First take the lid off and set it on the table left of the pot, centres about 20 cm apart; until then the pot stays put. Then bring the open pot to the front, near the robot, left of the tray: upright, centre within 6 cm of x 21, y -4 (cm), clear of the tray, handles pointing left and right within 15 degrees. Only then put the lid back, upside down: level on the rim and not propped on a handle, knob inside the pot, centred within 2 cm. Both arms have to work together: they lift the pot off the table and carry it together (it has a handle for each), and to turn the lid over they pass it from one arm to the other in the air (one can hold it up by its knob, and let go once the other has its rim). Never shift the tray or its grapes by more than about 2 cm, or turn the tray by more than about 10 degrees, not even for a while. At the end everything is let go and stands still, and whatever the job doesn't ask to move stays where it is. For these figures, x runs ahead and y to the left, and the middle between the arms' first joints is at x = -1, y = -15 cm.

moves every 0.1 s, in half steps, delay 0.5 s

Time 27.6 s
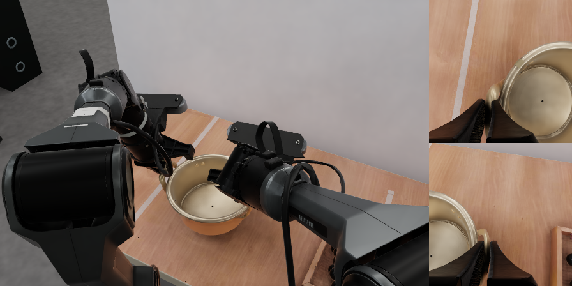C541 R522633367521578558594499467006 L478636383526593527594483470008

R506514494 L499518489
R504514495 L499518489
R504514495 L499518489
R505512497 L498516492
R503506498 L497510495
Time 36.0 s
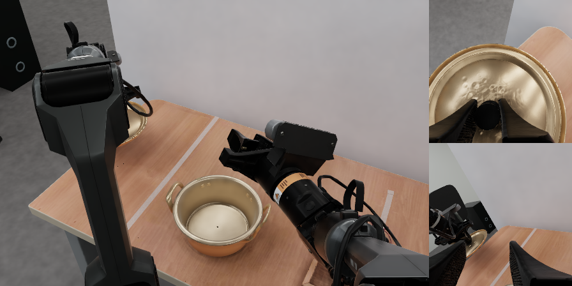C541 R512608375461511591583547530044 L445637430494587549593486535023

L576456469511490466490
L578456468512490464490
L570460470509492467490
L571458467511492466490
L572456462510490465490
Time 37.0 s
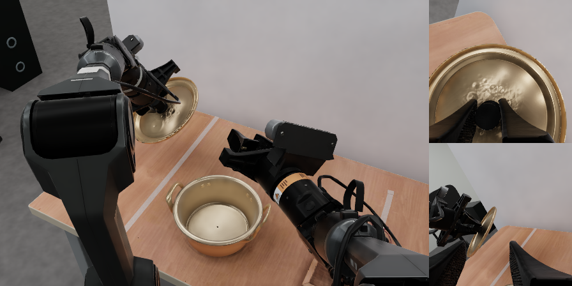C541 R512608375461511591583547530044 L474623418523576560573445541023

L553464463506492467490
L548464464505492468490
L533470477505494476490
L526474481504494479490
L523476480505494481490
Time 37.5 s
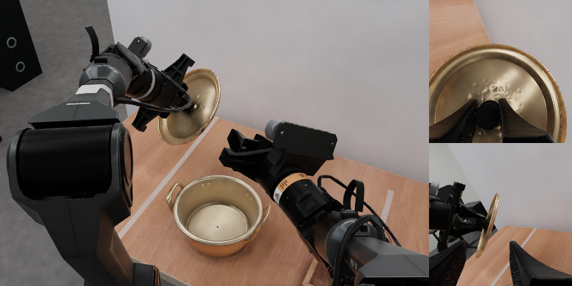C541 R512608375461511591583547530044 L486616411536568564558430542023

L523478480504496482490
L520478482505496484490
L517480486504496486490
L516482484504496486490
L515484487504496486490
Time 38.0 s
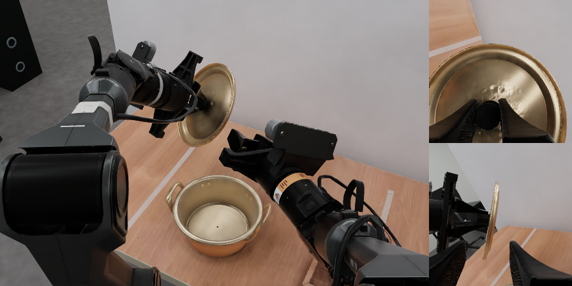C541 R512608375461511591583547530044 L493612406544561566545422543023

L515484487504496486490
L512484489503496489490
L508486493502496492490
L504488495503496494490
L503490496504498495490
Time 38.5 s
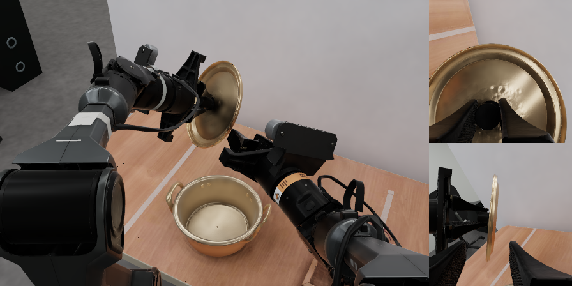C541 R512608375461511591583547530044 L496610403548557567538418543023

L503490496
L502490499
L500492500
L500496500
hold
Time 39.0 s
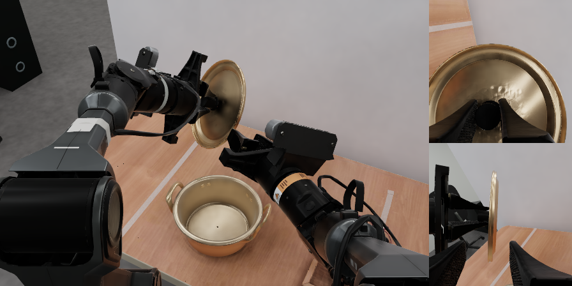C541 R512608375461511591583547530044 L497609402549556567535417543023

hold
hold
hold
R489502529
R481500552
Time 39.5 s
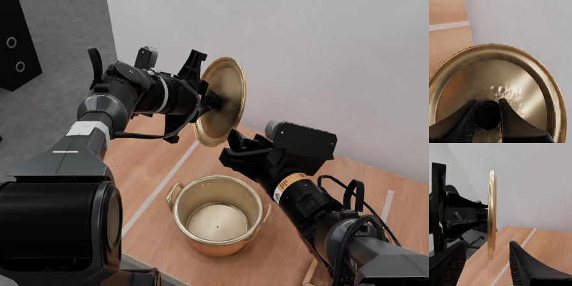C541 R512608375461511591583547530044 L497608402550554568533416542023

R477498566
R484494550
R487496542
R489496538
R489496538
R489494534
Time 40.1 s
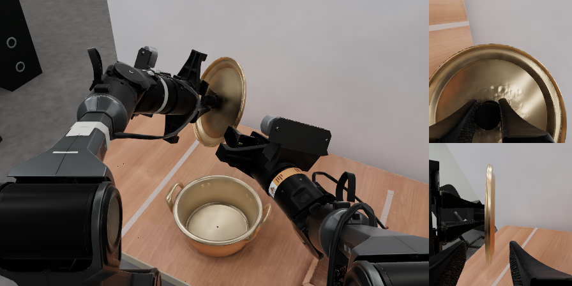C541 R510609381460512591583548530044 L497608402550553568533416542023

R491496528503500501500
R493496525
R494494522
R491490521
R491490521
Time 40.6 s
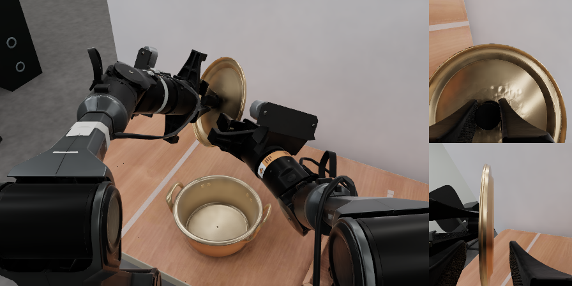C541 R507609389461512591583548529044 L497608402550553568533416542023

R494492517
R495494512
R498494508
R498492505
R498492505
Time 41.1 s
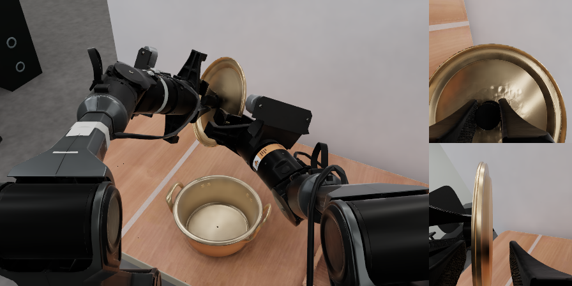C541 R506609392461512591582549529044 L497608402550553568533416542023

R498492505
R498494505
hold
hold
hold
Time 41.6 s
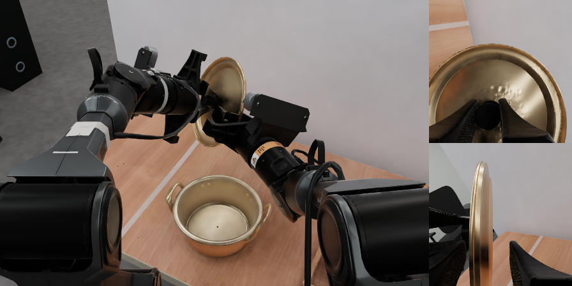C541 R506609393461512591582548529044 L497608402550553568533416542023

R500500500499500498460
R500500500500500500460
R500500500500500500471
R499500498500500500491
R502502499500500500494
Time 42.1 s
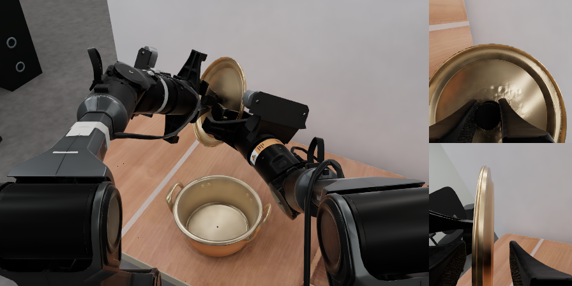C541 R506608394460511591583548530044 L497608402550553568533416542023

R502502499500500500494
R502502499500500500494
hold
hold
hold
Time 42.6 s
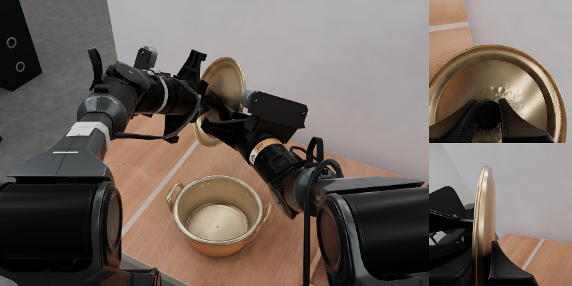C541 R505608394460511591583547530007 L497608402549553569533415542023

hold
L502500499500500500539
L502500499500500500539
L502500499498500501530
R500492500 L498502501498500501510
R500490500
R500490500
R500490500
R500490500 L490492490
R500492500 L483484478
R500492500 L478476469
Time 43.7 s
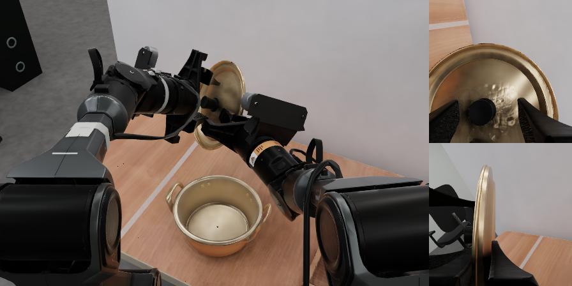C541 R505610394460512591583548530007 L498608401550553569533415542060

R500492500 L476474465
R504494491505498493494 L471474473498502501500
R507496480506496483494 L468476479497504504500
R511500471509494472494 L467484498498508508500
R512506464510494465494 L466492512496510514500
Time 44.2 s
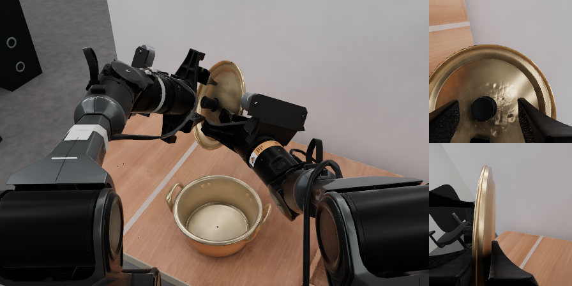C541 R505610394460512591583548530007 L496606399550554568534416542060

R512512464512492456494 L466502526495512516500
R512514464513492454494 L466510533492514518500
R513514465512492452494 L467516535490516519500
R510516465512492452494 L468516536489516522500
R509518467511492450494 L472522536490518524500
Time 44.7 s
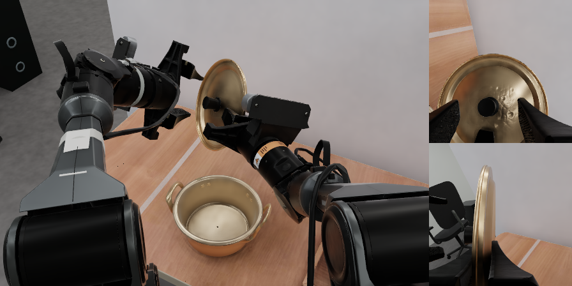C541 R507608390459512590587536534007 L489600396549555567537417541060

R507520468511492450494 L475528537490518524500
R508520470511492450494 L484538532489518525500
R507522471512492452494 L492544530489520525500
R507524471512492452494 L502548524489522525500
R505524472512494452494 L507552521490522526500
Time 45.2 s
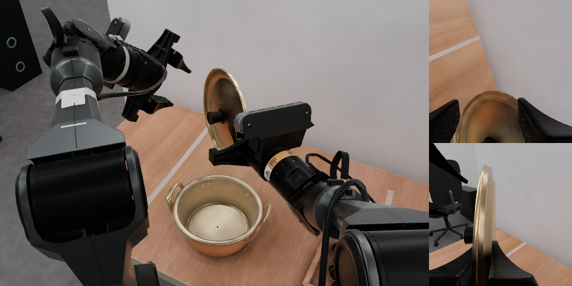C541 R509609383457516589590503543007 L482601404547566559552425541060

R506524474511494450494 L513552515490520526500
R504526475511494450494 L516552512490520526500
R500528475511492450494 L518550508490518526500
R497528474510492453494 L521548504492516527500
R495530475510492453494 L522544499492516527500
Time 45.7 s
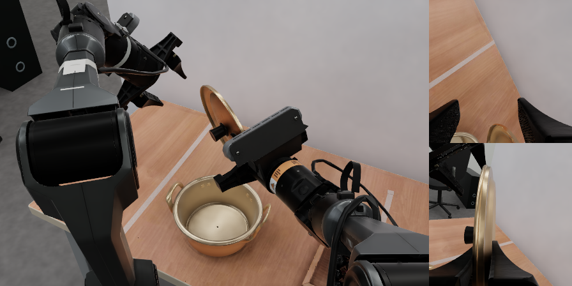C541 R510611378457520588582468547007 L480609409542577548569439538060

R495530475510492453494 L525542495491516525500
R495530475510492453494 L525540488491514525500
R494530478510494453494 L527538483492514523500
R493530479511494455494 L527534478492514523500
R493532479511494455494 L526536474492514523500
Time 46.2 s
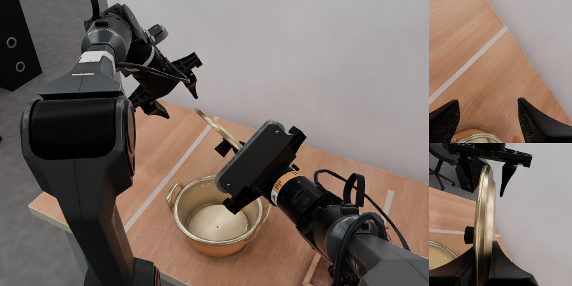C541 R510614373460525588563437547007 L485618409532587537585456529060

R493534479511494455494 L526536469491512521500
R492536477510494453494 L526536465488512520500
R491536480510494456494 L524534466489510518500
R492534482508494461494 L520530466490508515500
R493530483507496468494 L515528469491504512500
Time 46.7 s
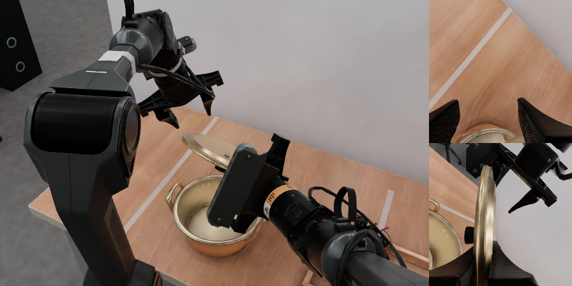C541 R509618369463529588535416542007 L491623405521593530594472520060

R492528486504498475494 L512524473493502508500
R493524488503498480494 L510522476495500507500
R492522491502498483494 L507518480496500505500
R491524489503498485494 L508514482
R491526489503498485494 L509512483497502504500
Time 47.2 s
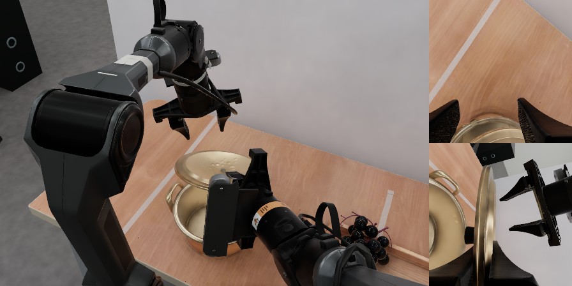C541 R506623365466532589505407535007 L496627400513596525598483513060

R494524490501498486494 L507510484
R497520495500500491494 L503508489
R498516497 L501508493
R498514497 L499506494
R498514497 L500504496
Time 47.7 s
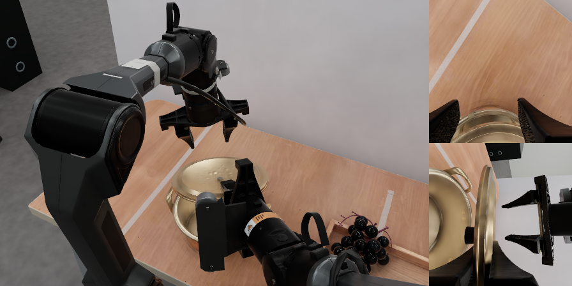C541 R505625363468532589492405531007 L498630396510597522598487513060

R498514497 L500504496
R501512497 L500504496
R502508499 L500504496
R500504500
hold
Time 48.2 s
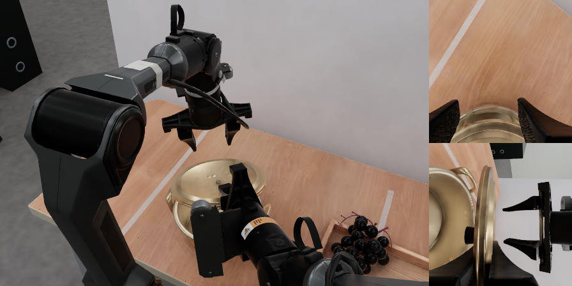C541 R504626362469532590489405530007 L499630395510597522599488512060

hold
hold
hold
hold
hold
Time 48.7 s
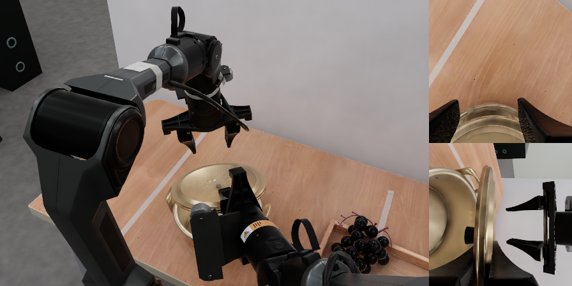C541 R504628362470533589489406531007 L499631394509597521599488512060

R499512503 L500530500498500501500
R499524503 L500554500497500502500
R499528503 L500564500494500501500
R497524502 L500562500492500502500
R497516502 L500556500492500502500
R497510502 L499546498
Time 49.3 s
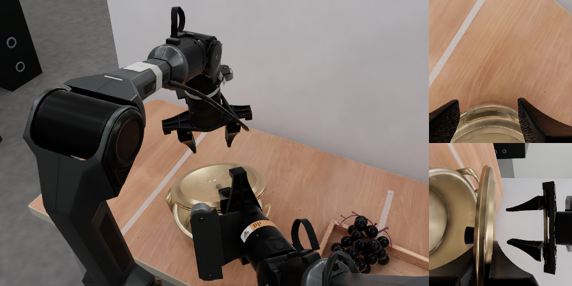C541 R504628362470533589489406532007 L499631395509597522599488512060

R497508499 L499540498
R497506499 L499534498
R497506499 L501530497
R497504499 L501528497
R497504499 L501528497
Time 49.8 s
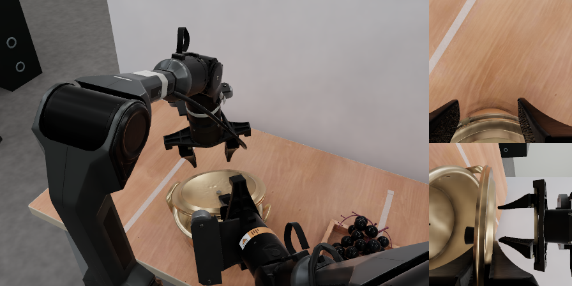C541 R504633363470534589490406532007 L499642394508598519599489512060

R499504498 L500528496494498501500
R499504498 L500524496494498501500
R498504497 L501518497
R496502497 L501514497
L501512497
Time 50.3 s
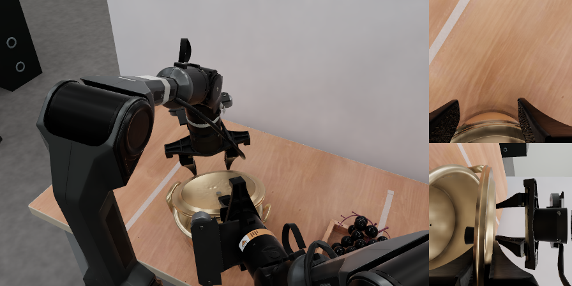C541 R504634363470533590490406532007 L499646394508598520599489512060

L501512497
L501512497
L501508497
L500506500
hold
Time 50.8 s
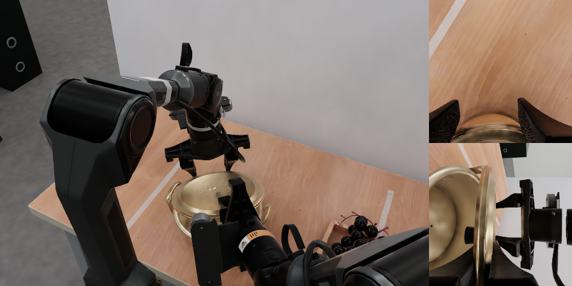C541 R504635363470533589490406532007 L499647394508598519599489513060

hold
hold
hold
R502502499499498498530
R500502500499498498530
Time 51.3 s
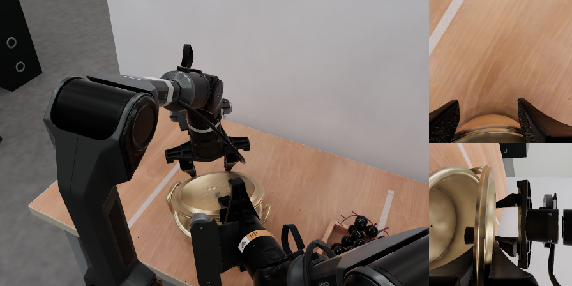C541 R504635363470533589490406531007 L499649393507598517599490513060

R500502500500500500521
hold
hold
hold
R502504499
R503512496488498495500
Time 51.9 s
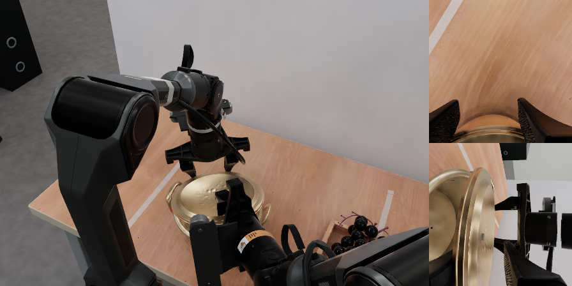C541 R503635363468533589488406531035 L499649393507598517599490513060

R503518496477496492500
R504526491469496490500
R502524487468494488500
R507516475474494490500
R513506465479494491500
R514498460485494494500
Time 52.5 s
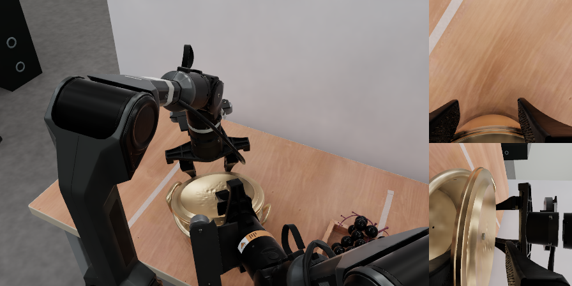C541 R504637362469538587487408536035 L499649393507598517599490513060

R516498459491494496500
R518500455494494497500
R519502453496494497500
R521494452501496497500 L499488503
R522488453504498500500 L499478507
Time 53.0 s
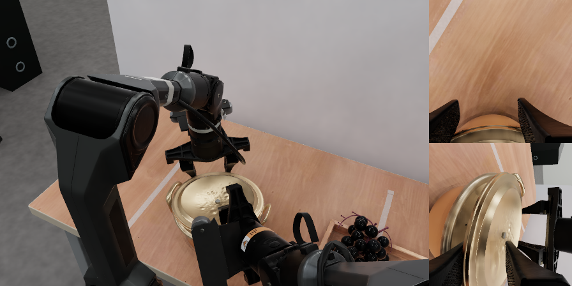C541 R505640357468555577479416551035 L499649393507598517599490513060

R521482456509500500500 L499452507504500500500
R521480463509500500500 L497438504504502500500
R518484474506502499500 L496442500
R516488484504502500500 L496444493506502499500
R515492489 L496450489508502498500
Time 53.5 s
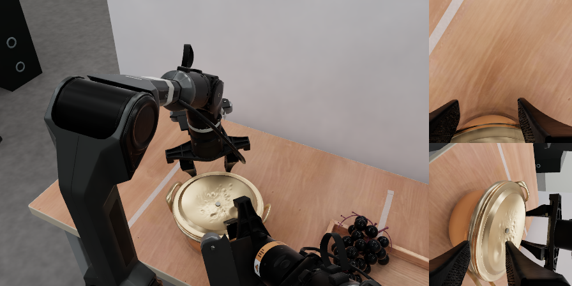C541 R508638348465554576477416549035 L499648394508598518599490513060

R514492492503502498500 L498452488508500498500
R510492494504500500500 L497456490508500498500
R509492495 L497464490
R505494497 L499468489
R505494497504500500500 L499470489504500500500
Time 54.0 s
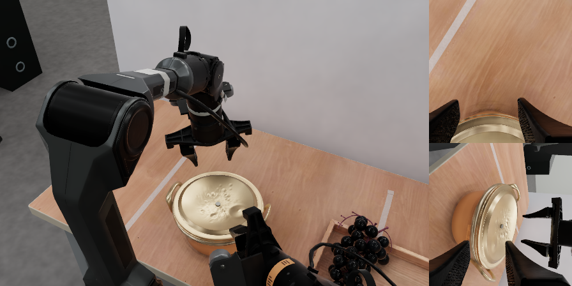C541 R510634343463549579478413544035 L499639395509597521598488513060

R506492499 L499472489
R507492496 L500472491506500499500
R505494497 L500474491
R506496499 L499480494
R507496501 L497486495
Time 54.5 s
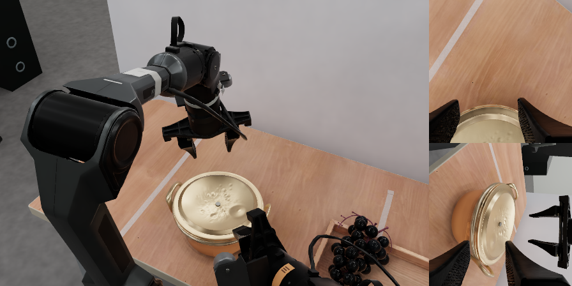C541 R510633342462548579478412542035 L499633394510597524598486513060

R508498502 L497488495
R506496503 L497488495
R505496502 L497488495
R505498502 L498490497
R505498502 L498496497
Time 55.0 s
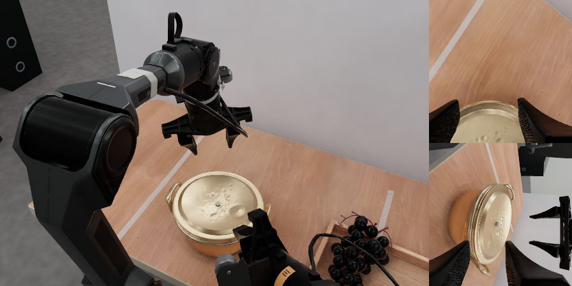C541 R510632341461546580478411541035 L499630394511596526598485512060

R505500502
R505500502
hold
hold
hold
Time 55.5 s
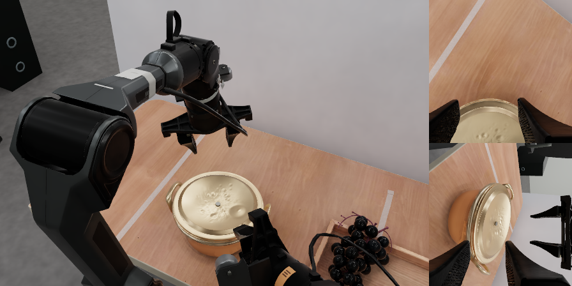C541 R511631341462545580478411540035 L499629393511596526598485512060

hold
hold
hold
hold
hold
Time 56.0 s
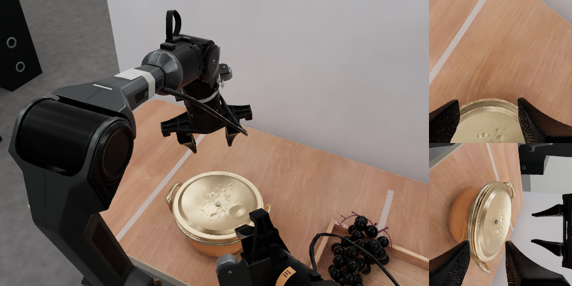C541 R511632341463546581478411540035 L499629393511596527598485512060

hold
hold
hold
hold
hold
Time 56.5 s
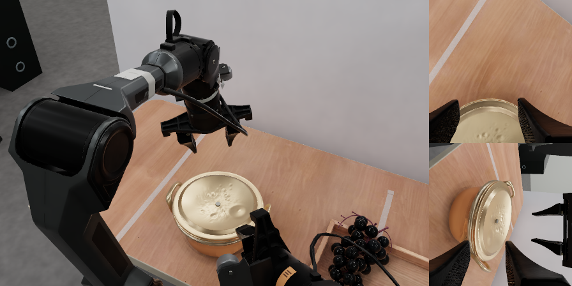C541 R512632341463546581478411540035 L499629393511596527598485512060

hold
hold
hold
hold
hold
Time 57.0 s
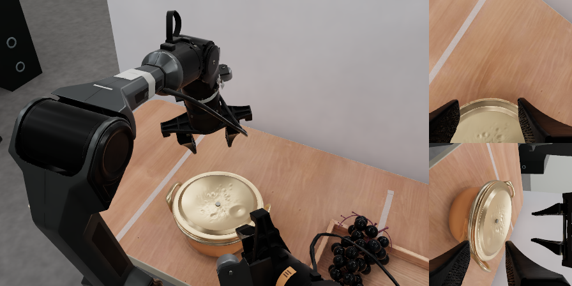C541 R512632341463546581478411540035 L499629393511596527598485512060

done
